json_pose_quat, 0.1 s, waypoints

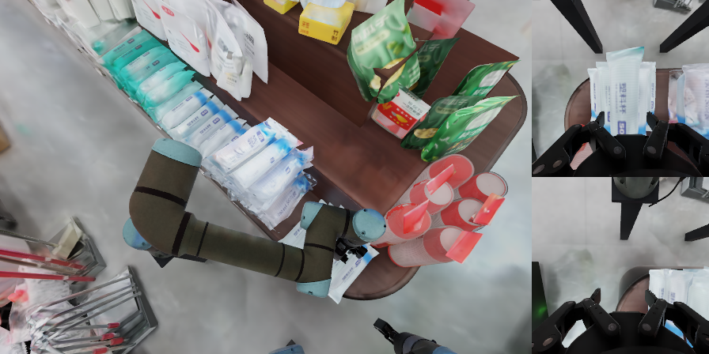R 352 -428 240, 0 0 -100, 0 100 0, 88. L 468 -128 267, -1 0 -100, 0 100 0, 84. Camera 236 -54 1188, 22 29 -93, 71 -71 -5
{"right": {"position": [0.352, -0.428, 0.240], "rotation": [0.002, 0.002, -1.000, -0.001], "gripper": 0.088}, "left": {"position": [0.468, -0.128, 0.267], "rotation": [0.003, 0.000, -1.000, 0.001], "gripper": 0.084}}

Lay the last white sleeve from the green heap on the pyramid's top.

{"right": {"position": [0.352, -0.429, 0.241], "rotation": [-0.001, 0.002, -1.000, -0.005]}, "left": {"position": [0.467, -0.128, 0.278], "rotation": [0.002, -0.001, -1.000, -0.001], "gripper": 0.088}}
